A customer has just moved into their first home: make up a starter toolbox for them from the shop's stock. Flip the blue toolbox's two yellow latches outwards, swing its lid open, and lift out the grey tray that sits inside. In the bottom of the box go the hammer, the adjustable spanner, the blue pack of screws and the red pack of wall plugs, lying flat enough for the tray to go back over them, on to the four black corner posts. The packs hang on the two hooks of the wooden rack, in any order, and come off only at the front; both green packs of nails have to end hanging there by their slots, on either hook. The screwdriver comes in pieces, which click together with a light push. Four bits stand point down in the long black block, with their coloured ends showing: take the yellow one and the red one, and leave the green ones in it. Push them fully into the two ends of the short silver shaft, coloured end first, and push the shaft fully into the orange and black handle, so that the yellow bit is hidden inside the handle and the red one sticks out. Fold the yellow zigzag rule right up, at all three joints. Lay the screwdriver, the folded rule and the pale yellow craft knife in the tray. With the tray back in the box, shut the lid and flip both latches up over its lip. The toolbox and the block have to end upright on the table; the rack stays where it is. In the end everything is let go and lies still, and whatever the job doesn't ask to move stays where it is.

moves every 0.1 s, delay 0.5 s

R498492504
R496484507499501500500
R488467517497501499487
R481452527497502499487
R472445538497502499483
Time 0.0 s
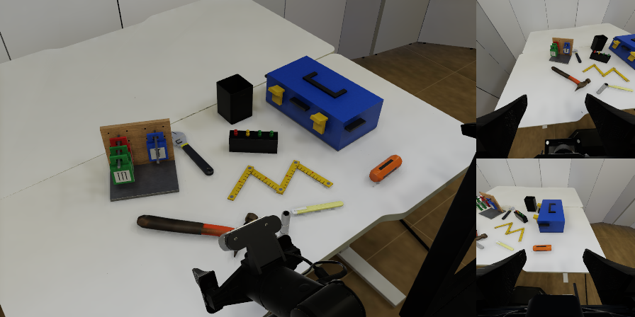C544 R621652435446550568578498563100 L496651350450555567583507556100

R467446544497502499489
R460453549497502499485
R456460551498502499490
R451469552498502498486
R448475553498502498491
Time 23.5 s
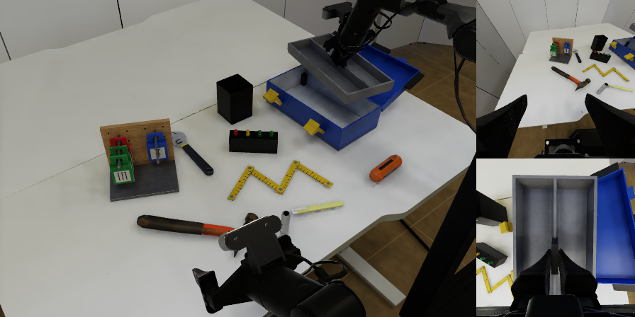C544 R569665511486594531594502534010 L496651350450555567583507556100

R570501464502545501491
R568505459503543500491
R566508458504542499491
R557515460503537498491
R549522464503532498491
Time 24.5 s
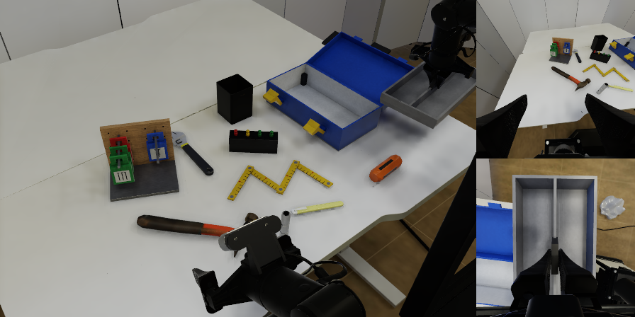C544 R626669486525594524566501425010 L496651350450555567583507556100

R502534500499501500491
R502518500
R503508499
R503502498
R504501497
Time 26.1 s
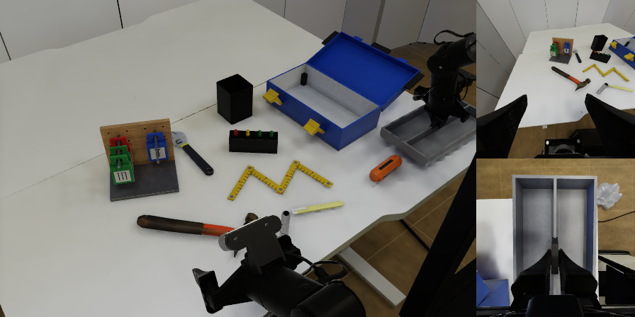C544 R630693483528594520559500419010 L496651350450555567583507556100

R497503501
R497502500
R497502500
R497502500
R497501500500499500514
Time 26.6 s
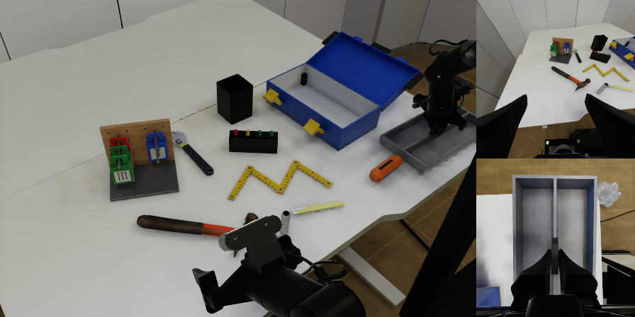C544 R631699482529594520558499418010 L496651350450555567583507556100

R498501500500499500508
R499500500500499500505
hold
hold
hold
hold
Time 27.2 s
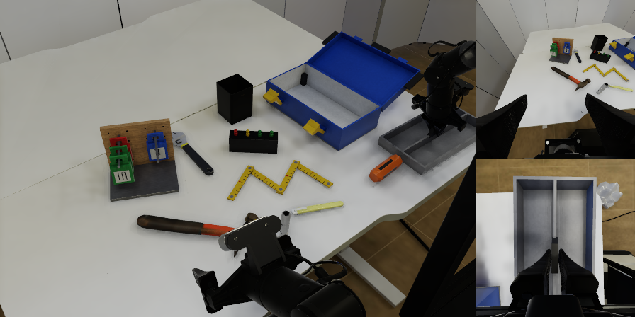C544 R630699482529594520559499419016 L496651350450555567583507556100

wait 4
R500492500
R500484500
R498464500
R497446501
R478448506499492502500
R461458511498483503500
R442474514498475504500
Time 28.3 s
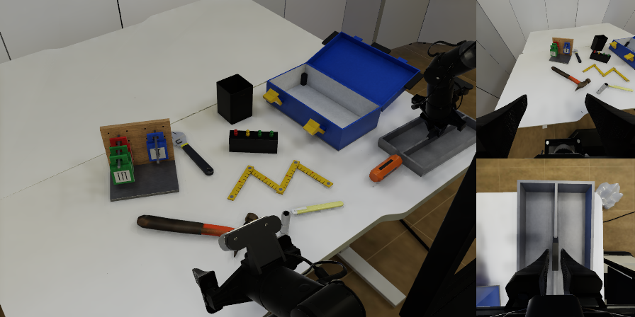C544 R630698482529594520560499420017 L496651350450555567583507556100

R431483514499471504500
R426492510498470503506
R424495506498469503506
R424496500498469503506
R423497496498469504500
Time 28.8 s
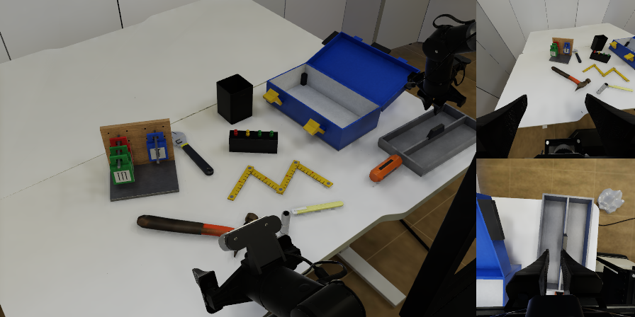C544 R619681487522594525571502430017 L496651350450555567583507556100

R422498491499469504500
R422499487499470504500
R424499482500470504505
R424499479501470505505
R425500474501470505505
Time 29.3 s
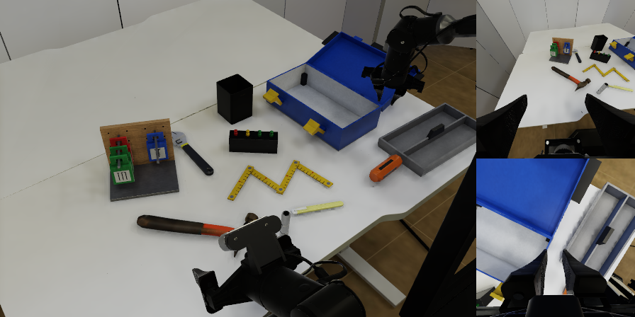C544 R587679489506595530594504467025 L496651350450555567583507556100

R426501470501470505500
R428502465501470506500
R430502461501471506500
R432503457502471506505
R434503454502472506505
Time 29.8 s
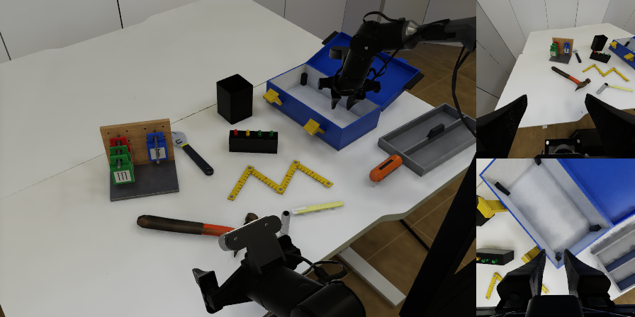C544 R560680483492596528600508505030 L496651350450555567583507556100

R438503450502472507500
R441503448502472507500
R444504444502473507500
R446504442502473507500
R450505438502474508506
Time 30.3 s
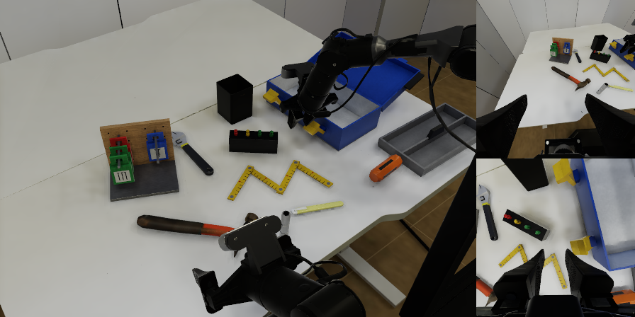C544 R529684465474594522587513548036 L496651350450555567583507556100

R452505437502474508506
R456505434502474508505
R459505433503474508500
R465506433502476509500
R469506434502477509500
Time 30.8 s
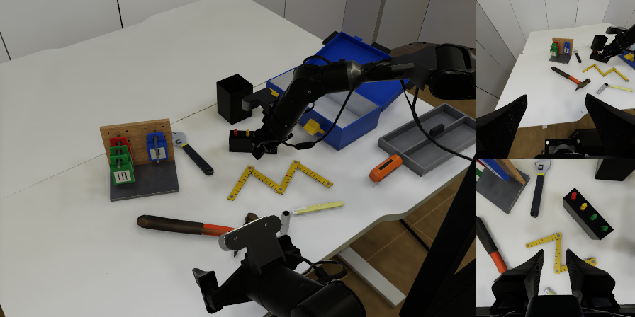C544 R507688442462592511561516578039 L496651350450555567583507556099

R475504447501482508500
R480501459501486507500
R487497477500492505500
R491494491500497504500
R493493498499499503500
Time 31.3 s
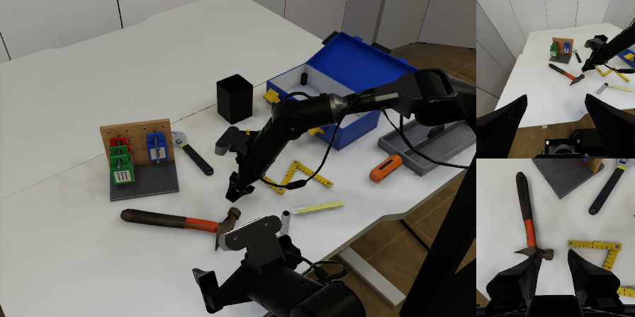C544 R493693414453588499528516594044 L496651350450555567583507556099

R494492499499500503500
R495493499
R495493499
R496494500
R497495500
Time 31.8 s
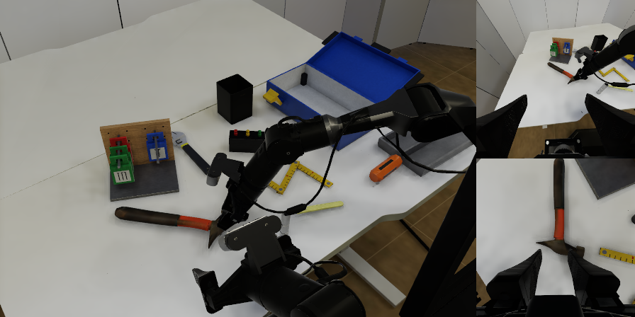C544 R490695403450587494516516597044 L496651350450555567583507556099

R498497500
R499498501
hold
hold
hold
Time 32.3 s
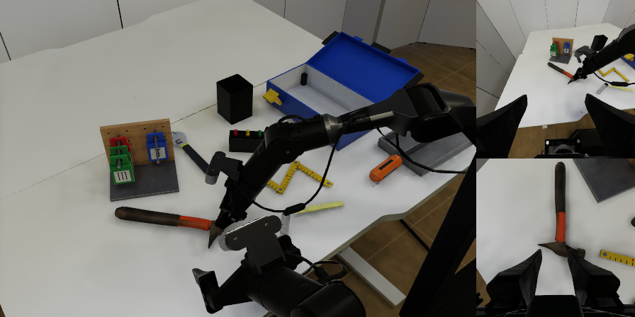C544 R489694403449586493515517597044 L496651350450555567583507556099

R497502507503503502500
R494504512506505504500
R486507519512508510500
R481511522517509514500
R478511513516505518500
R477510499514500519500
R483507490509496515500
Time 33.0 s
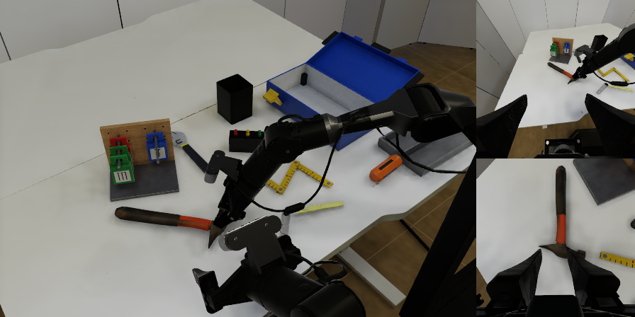C544 R487693403447585494516516597044 L496651350450555567583507556099

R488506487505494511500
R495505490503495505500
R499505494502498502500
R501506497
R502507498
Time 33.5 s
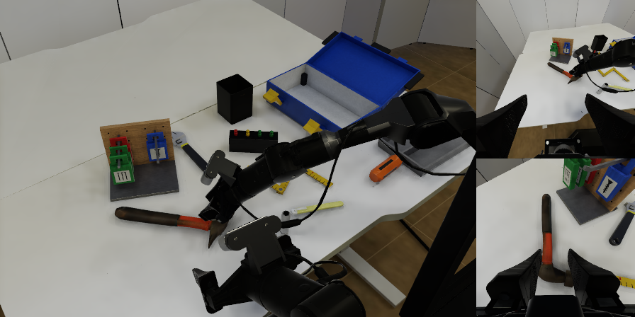C544 R479695410428568515521501598044 L496651350450555567583507556099

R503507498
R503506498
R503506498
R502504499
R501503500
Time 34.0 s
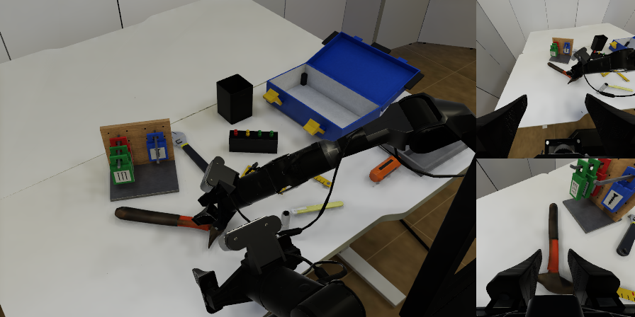C544 R477695407424563513518500598044 L496651350450555567583507556099

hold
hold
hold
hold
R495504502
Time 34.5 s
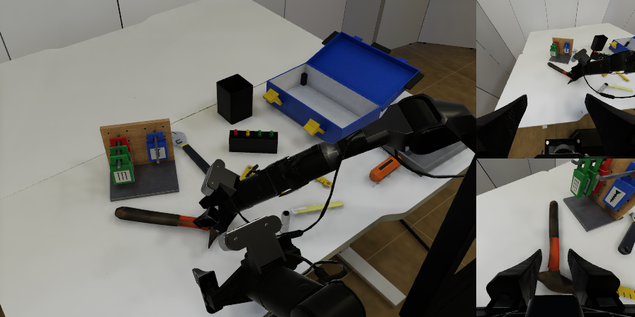C544 R477696407424564514517500598044 L496651350450555567583507556099

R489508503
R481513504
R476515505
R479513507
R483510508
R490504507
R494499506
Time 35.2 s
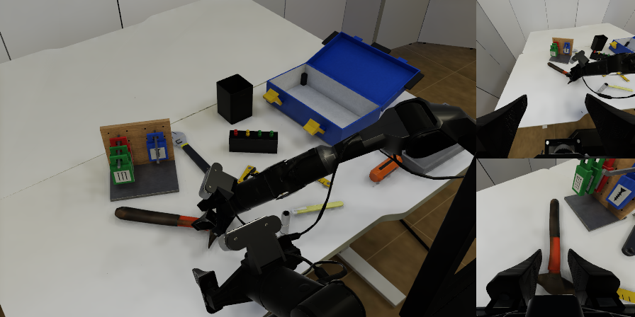C544 R474700406425564513516499599044 L496651350450555567583507556099

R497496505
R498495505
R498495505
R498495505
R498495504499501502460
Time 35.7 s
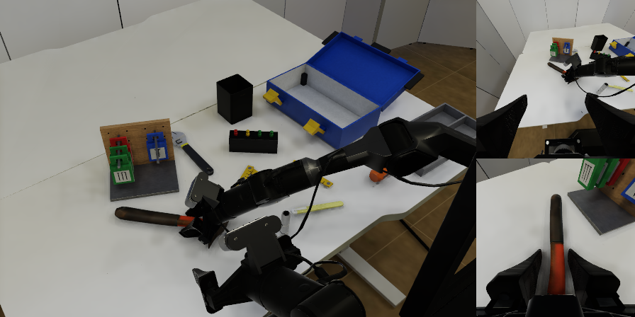C544 R469706407425565513516499599044 L496651350450555567583507556099

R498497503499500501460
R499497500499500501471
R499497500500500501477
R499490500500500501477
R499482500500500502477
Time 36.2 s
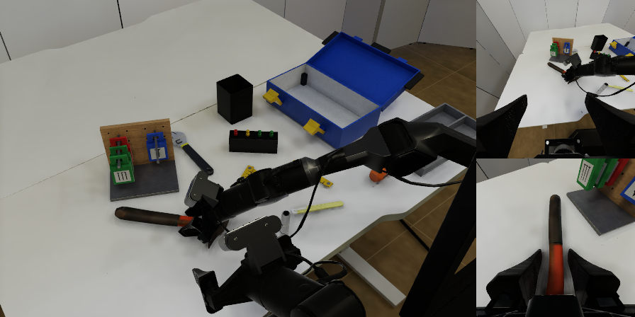C544 R469705408425565513517499599030 L496651350450555567583507556099

R499462500
R500443500500500503490
R499422500500499506490
R496404498500499509490
R493396502500499512490
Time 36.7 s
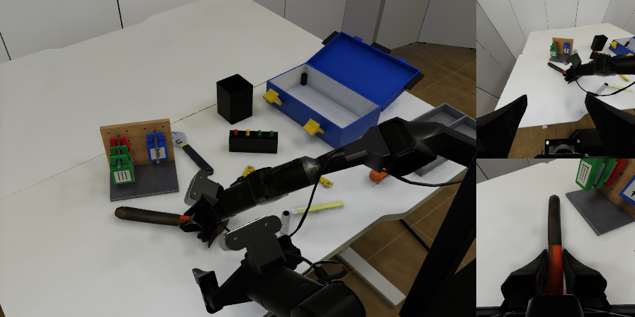C544 R469705408425565513517500599024 L496651350450555567583507556099

R492397506500500513490
R490416528500503512490
R489435548500506511490
R491451565500509510490
R493462574501510509490
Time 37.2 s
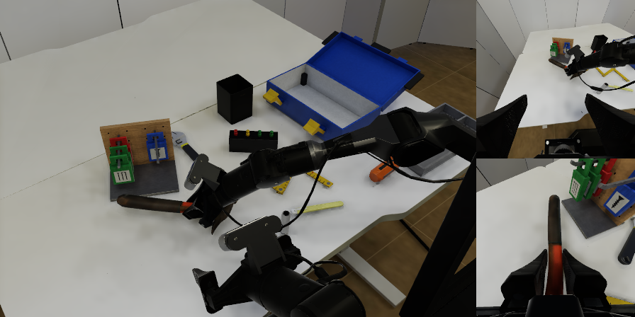C544 R470689409427567515519499598024 L496651350450555567583507556099

R497468575501509508490
R500468572501508509490
R504465568502507510490
R506462567503506511490
R510460566503505511490
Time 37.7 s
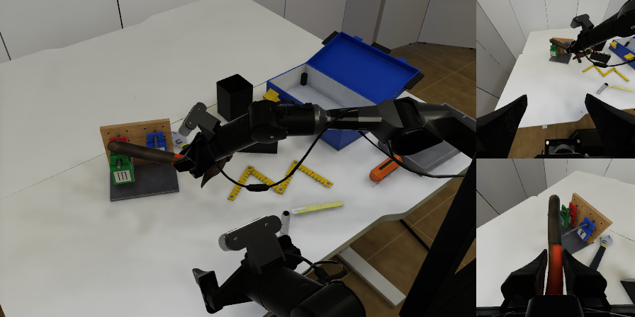C544 R467671429424562522529502596024 L496651350450555567583507556099

R513457566504504512490
R518456565505504512490
R522452564506504513490
R527450561507504514490
R531450559507505515490
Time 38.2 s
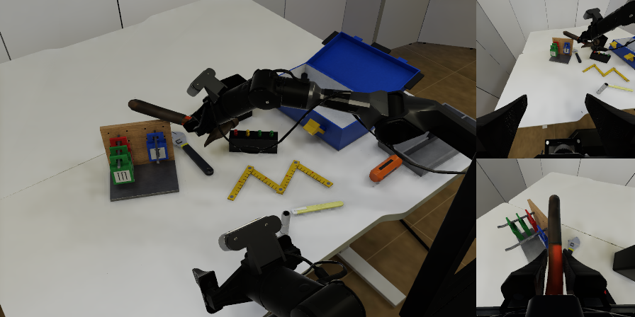C544 R471671459428562531541502591024 L496651350450555567583507556099

R536450556508506515490
R540451553508507515490
R545452549509508514490
R548453547510509514490
R552453542511510514490
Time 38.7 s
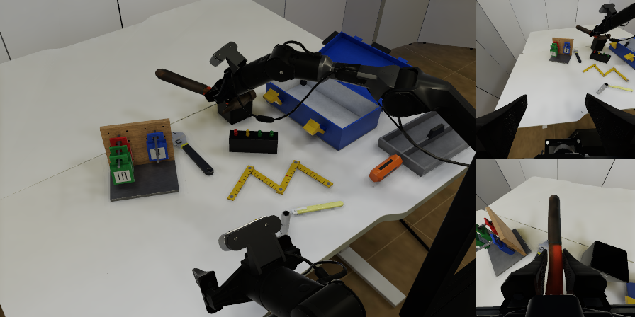C544 R484669486429559538549503587024 L496651350450555567583507556099

R554454539511510513490
R558456532511509514490
R560457526512507514490
R551461514511505513490
R534465503507500512490
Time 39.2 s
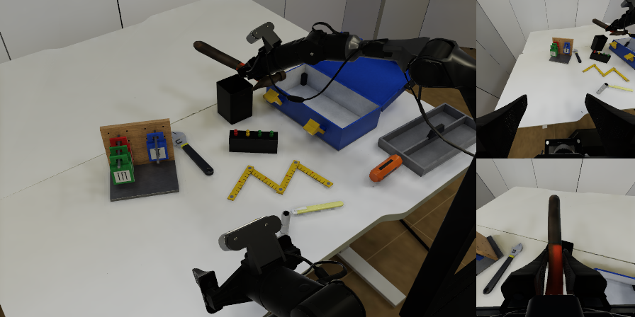C544 R506666507432554550560503580024 L496651350450555567583507556099

R515466496505495510490
R521473487501492510490
R531487474495489507490
R541500465489489504490
R542512461486491500490
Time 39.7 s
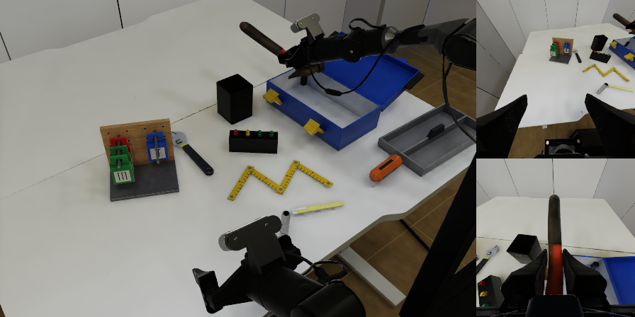C544 R532664517437547561571503571024 L496651350450555567583507556099

R541519460484493497490
R527522469489495498490
R515525480494496500490
R503517490499497502490
R497510497501498504490
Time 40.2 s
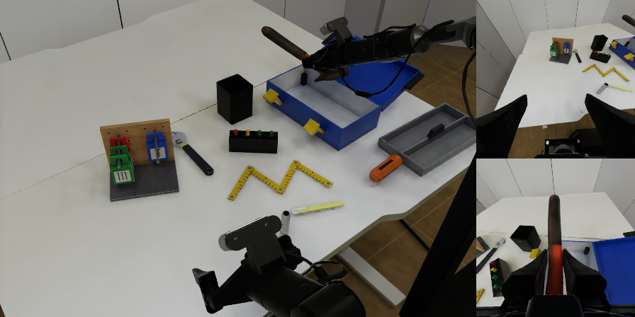C544 R547667509431552551566513574024 L496651350450555567583507556099

R494501500502499504490
R494494500502499504490
R493490500502498504490
R493488499502498504490
R493488499501498504490
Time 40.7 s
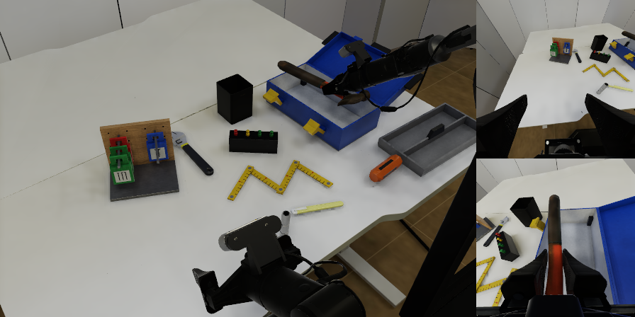C544 R556680500432561542564520575024 L496651350450555567583507556099

R493489499501498504490
R494490499501499504490
R495491500501499503490
R497492501
R498494501
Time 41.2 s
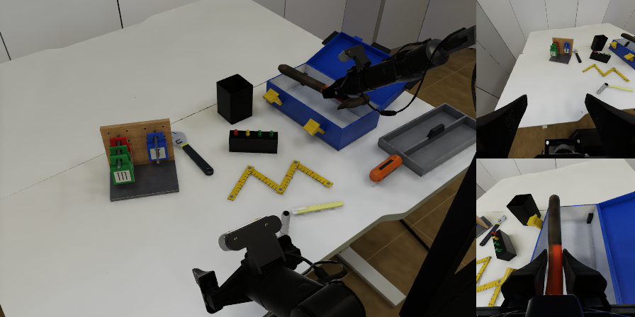C544 R556682501432560542564519574024 L496651350450555567583507556099

R499495501
R499496500
R500497500
hold
hold
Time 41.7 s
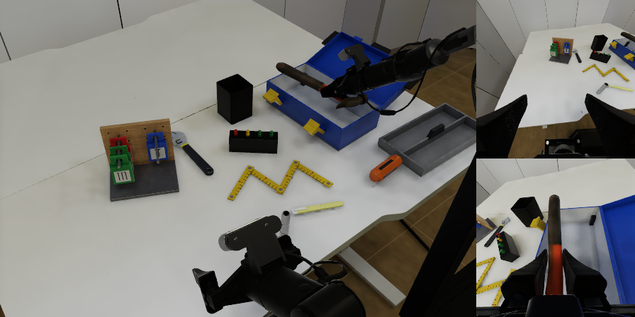C544 R555680500430558542562521575024 L496651350450555567583507556099

hold
hold
R500509500500500496490
R501517500499499493490
R502531500497499488490
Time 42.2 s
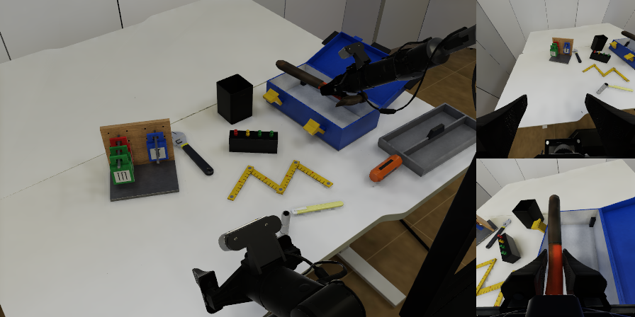C544 R555679501430558542562521575024 L496651350450555567583507556099

R504546500496499483490
R504553499495499482490
R504553499496499484490
R504541500497500489490
R503530501499500493490
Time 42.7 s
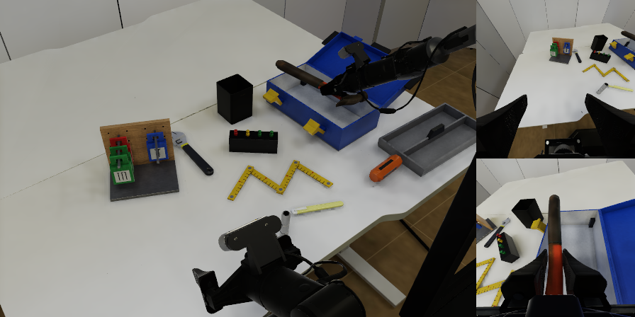C544 R555680501431560541562519576024 L496651350450555567583507556099

R503521501500501495490
R505520500500501495490
R505519498499502495490
R506518498498502495490
R506518497498502495490
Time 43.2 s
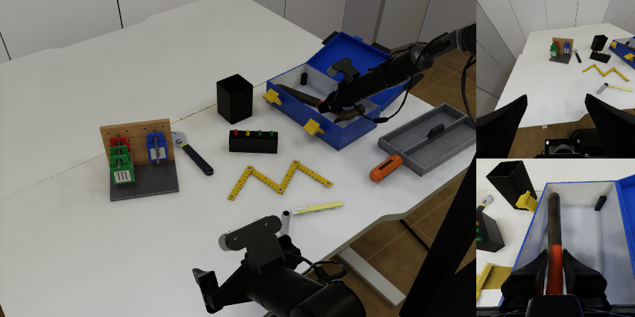C544 R555694501439571536562513577024 L496651350450555567583507556099

R506518497498502495490
R506516498498501495514
R505514498498501496507
R505509499499501498505
R503505499
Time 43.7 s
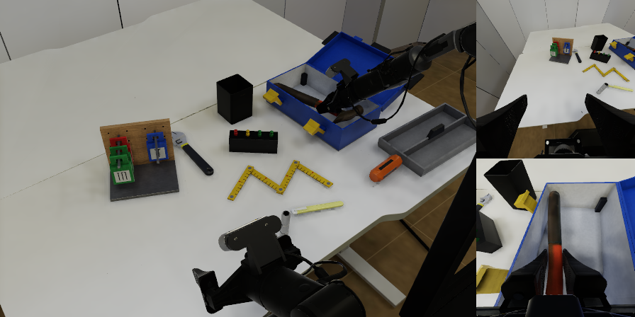C544 R554695501440570537562512578024 L496651350450555567583507556099

R502503498
R502503498
R502503498
R501502498
R501502499
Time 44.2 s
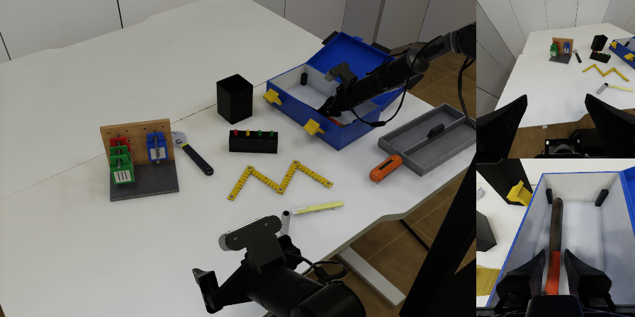C544 R555698501442573537563511577031 L496651350450555567583507556099

hold
hold
hold
hold
R500492500500500502500
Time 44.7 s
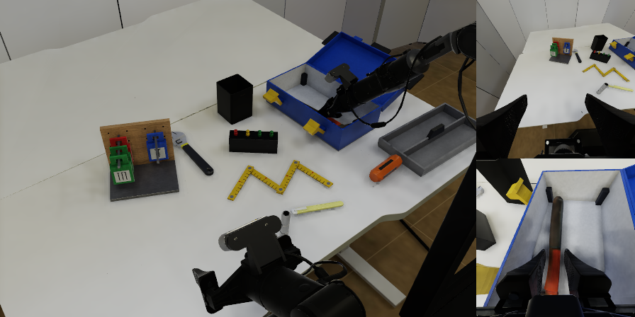C544 R556699501443573537563511577031 L496651350450555567583507556099

R500484500500501505500
R498465500502501511500
R497445501503502517500
R495433509513501515500
R493429515521501510500
R490443516530496495508
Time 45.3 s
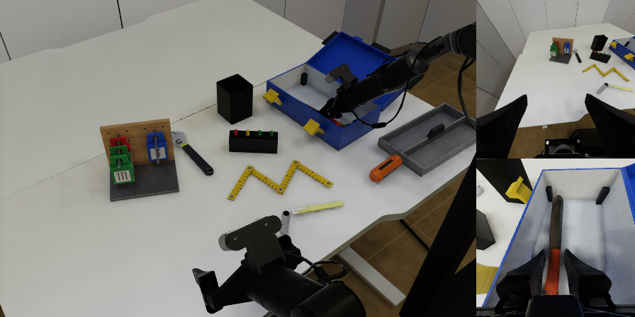C544 R556699500443573537563511577031 L496651350450555567583507556099

R489458515531495485508
R489472510526494483505
R480484492521486478507
R470492476519478473506
R464497466517475472509
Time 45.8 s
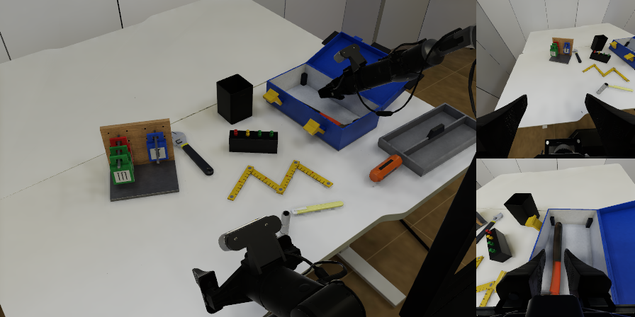C544 R554678504435558549563505577034 L496651350450555567583507556099

R470497470512476479506
R469502465509473478500
R465509457509468475506
R460514446511462470506
R459516441515459467510
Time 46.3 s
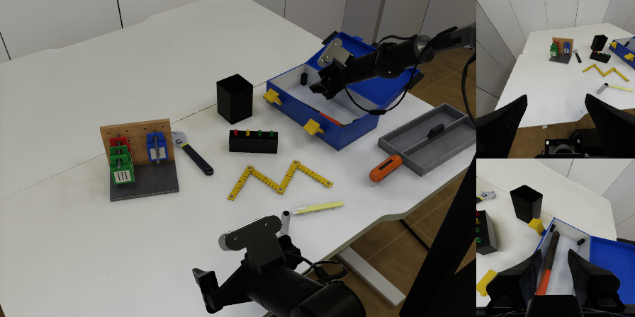C544 R545675498443563553538463585047 L496651350450555567583507556099

R464517445518459467507
R468517451522460467511
R471517455524460467508
R472516460527461467511
R473515464529462467507
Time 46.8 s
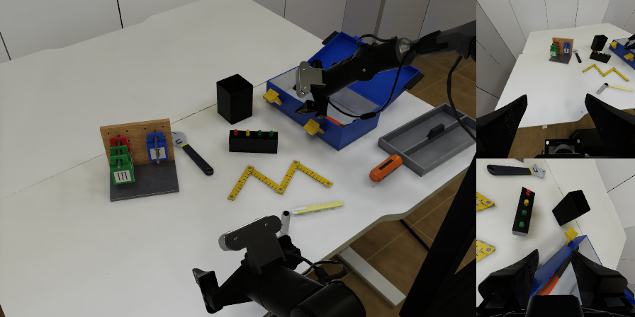C544 R532681479448577536481448584058 L496651350450555567583507556099

R473513469531465467511
R473511472532467468508
R474508476532471470511
R475506479532475472507
R481503487526482479506
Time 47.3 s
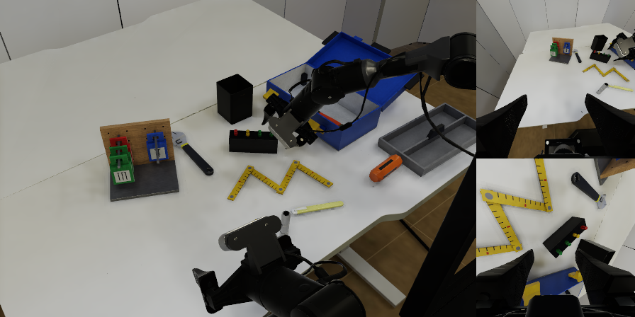C544 R521691458467587536420454538075 L496651350450555567583507556099

R486501493521488486500
R492497500512495493500
R495493504507498498500
R497492505504500500500
R498491504503500501500
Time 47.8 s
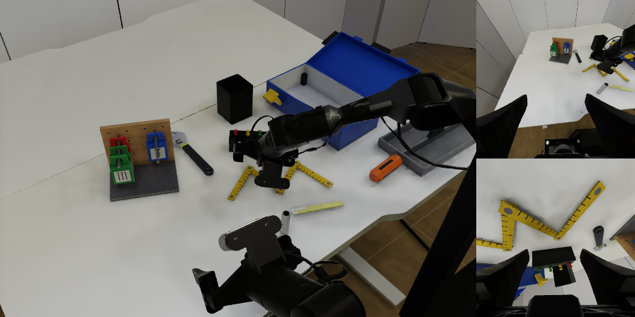C544 R511699446482579559402488486091 L496651350450555567583507556099

R498492504
R498493503
R498494503
R498495502
R499497501
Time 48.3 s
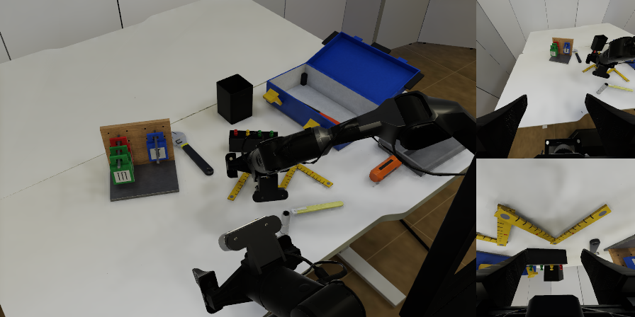C544 R510700446484575564402496480092 L496651350450555567583507556099

hold
hold
hold
R500506499500500499500
R500513498499500497500
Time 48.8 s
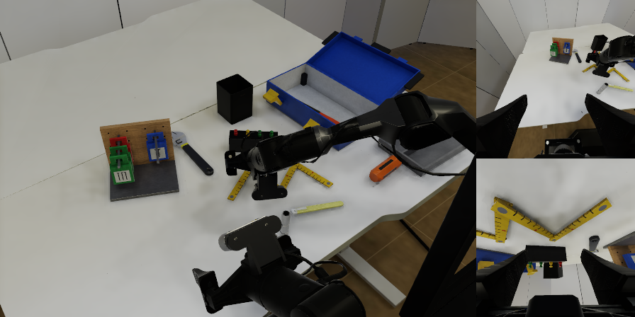C544 R509698447483573566402496480092 L496651350450555567583507556099

R499522498499499496500
R500530497499499495500
R500526497499499496500
R500519497
R499510498
R498505498
R498504497
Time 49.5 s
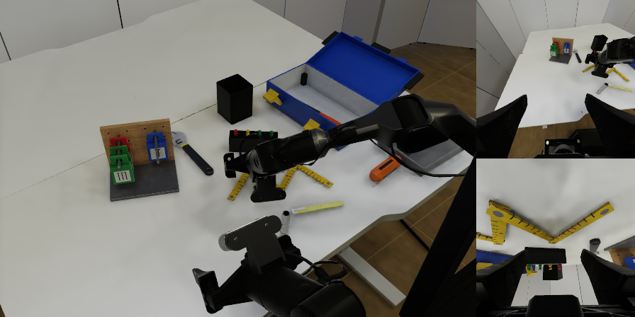C544 R509702447485574566402499480092 L496651350450555567583507556099

R498504497
R498504497
R498503498499500501482
R498502499499500501482
R499501499499500500490
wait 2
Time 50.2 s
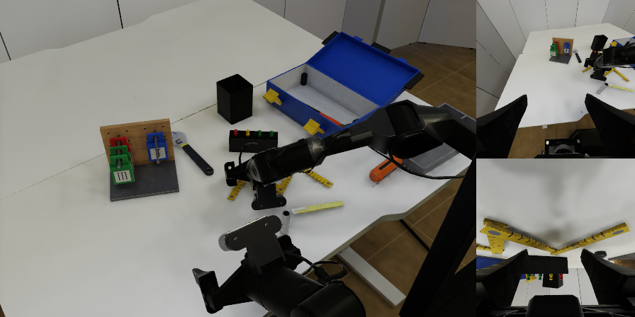C544 R509707447487574566402501479092 L496651350450555567583507556099

hold
R501501500500500500493
R501500501500500500493
R501500501500500500493
hold
